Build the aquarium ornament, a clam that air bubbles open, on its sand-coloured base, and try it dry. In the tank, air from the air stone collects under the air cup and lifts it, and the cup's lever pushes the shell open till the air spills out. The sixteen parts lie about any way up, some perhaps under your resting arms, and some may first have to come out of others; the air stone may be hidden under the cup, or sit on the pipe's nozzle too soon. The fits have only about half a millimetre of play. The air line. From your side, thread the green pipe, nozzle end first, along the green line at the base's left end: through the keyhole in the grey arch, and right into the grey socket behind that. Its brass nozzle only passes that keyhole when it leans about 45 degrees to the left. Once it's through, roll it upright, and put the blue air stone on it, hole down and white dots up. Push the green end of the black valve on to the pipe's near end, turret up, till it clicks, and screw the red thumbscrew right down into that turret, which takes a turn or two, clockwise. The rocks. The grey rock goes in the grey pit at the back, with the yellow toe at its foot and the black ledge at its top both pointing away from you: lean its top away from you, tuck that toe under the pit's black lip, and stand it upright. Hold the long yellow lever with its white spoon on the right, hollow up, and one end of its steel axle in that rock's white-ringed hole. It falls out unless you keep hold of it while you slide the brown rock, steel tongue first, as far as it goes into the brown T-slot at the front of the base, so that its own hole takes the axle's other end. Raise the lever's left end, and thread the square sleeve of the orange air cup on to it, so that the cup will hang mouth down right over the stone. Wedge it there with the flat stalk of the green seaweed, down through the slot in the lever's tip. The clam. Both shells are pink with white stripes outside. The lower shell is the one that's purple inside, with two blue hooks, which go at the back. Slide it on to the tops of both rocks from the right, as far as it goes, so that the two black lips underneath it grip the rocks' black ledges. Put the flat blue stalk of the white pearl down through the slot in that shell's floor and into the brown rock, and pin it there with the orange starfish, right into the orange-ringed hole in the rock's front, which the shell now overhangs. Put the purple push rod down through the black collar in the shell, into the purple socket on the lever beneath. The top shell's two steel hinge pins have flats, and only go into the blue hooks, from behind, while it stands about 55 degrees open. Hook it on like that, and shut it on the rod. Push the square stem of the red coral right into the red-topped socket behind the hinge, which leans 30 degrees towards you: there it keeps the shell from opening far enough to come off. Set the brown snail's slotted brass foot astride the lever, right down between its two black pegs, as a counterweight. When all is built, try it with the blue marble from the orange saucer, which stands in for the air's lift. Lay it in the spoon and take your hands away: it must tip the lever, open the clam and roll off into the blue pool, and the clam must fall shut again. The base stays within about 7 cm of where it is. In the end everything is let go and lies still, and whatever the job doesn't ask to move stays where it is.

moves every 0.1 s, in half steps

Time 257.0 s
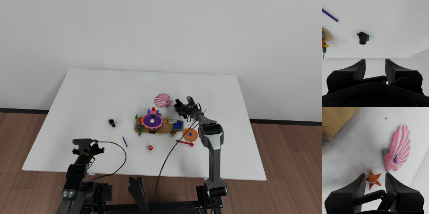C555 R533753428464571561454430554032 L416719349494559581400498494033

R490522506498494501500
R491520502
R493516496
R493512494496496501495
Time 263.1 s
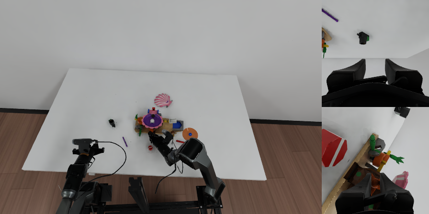C555 R490745375448531580450413502014 L416719349494559581400498494033

hold
hold
hold
hold
hold
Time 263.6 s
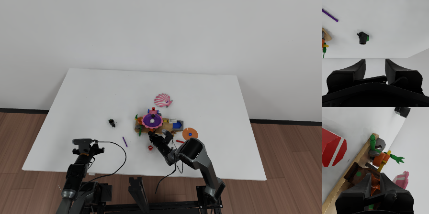C555 R490745376449531580450413502014 L416719349494559581400498494033

R502502509
R502502517
R504502519
R503502515
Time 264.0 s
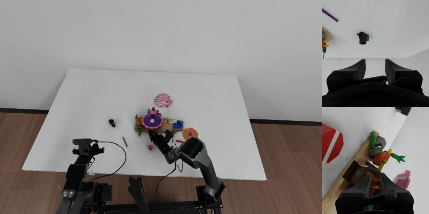C555 R490745378449532580450413503014 L416719349494559581400498494033

R503502513
R503502515
R502502517
R504502519
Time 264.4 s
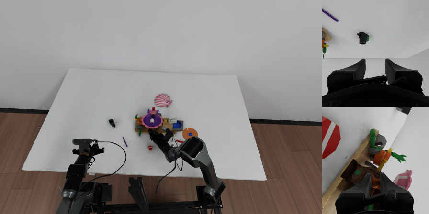C555 R491745380448532579450413502014 L416719349494559581400498494033

R503502515
R501502513
R502502509
R503502507
R503502507
R503502507
R503502507
R501502504
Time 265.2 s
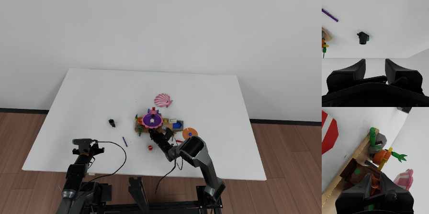C555 R491745381448532579450413502014 L416719349494559581400498494033

R503502505500500502514
R501502504500500502509
hold
R495500495
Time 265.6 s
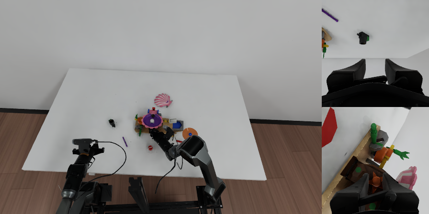C555 R492746382449532580451413504023 L416719349494559581400498494033

R495500495
R495500495
R497500495
R497498495
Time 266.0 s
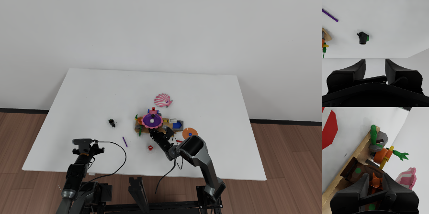C555 R491746382449532580451413503023 L416719349494559581400498494033

R499498496
hold
hold
hold
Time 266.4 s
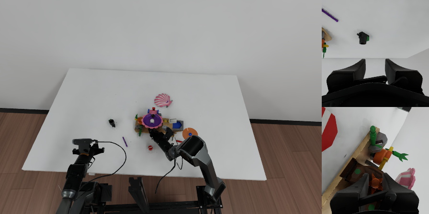C555 R491746382448532579451413503023 L416719349494559581400498494033

hold
hold
hold
hold
R516488475500500498500 L507518530497506503512
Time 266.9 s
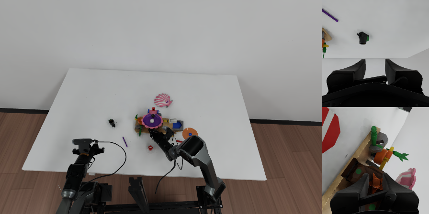C555 R491746381448532579451413503023 L416719349494559581400498494036

R534478451499500496500 L512538560495510505512
R574470446499498479500 L518556599496514507507
R608466453497498462500 L525564621503518507500
R635468460497498450500 L532568627509520504500
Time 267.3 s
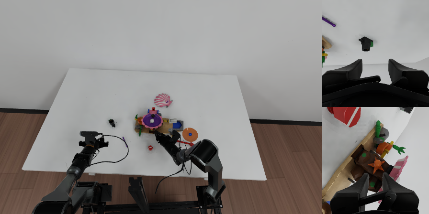C555 R501740373450536579444417502023 L418728361498562578400496501045

R643474460497496444500 L531564629514518501500
R644476454497496444500 L529556622519514496500
R645476450498496446500 L531552614523514491500
R648478447500500447500 L528546599523512489500
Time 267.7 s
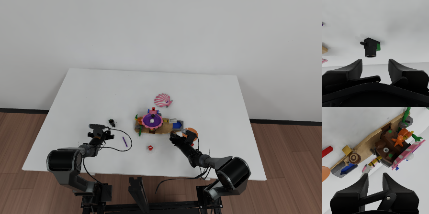C555 R527732365463549579422438501023 L423742382506557582400497509045

R648478447504502448500 L525540586523512489500
R646478446506506448500 L519534568516508493500
R644476448506510448500 L516534553509504496500
R646478446503518445500 L513522534
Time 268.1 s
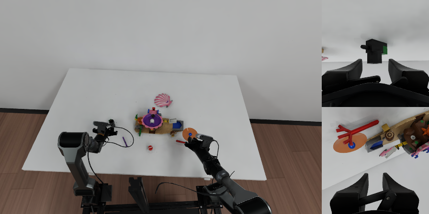C555 R549727358478552583410457502023 L425748391511551586401499513045

R650480447499524444500 L508510518
R647480444493530443500 L506502510
R643478441489534444500 L506500508
R626478445482532453500 L507500506
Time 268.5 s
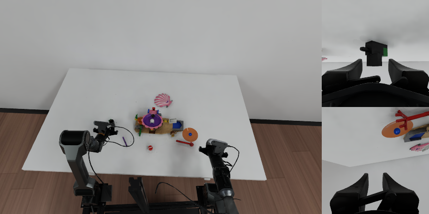C555 R575722349511553584403489520023 L425750393511550586401500512045

R610474452479530460500 L507500506
R567482469483518475500 L505500505
R533490483491508488500 L503500503
R510496494495502497500
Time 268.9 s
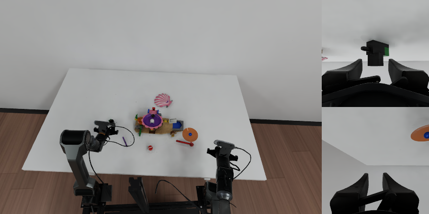C555 R586720344527557578405506529023 L426750393511550586401500513045

R502496499
R502496499
R502496499
R502496500
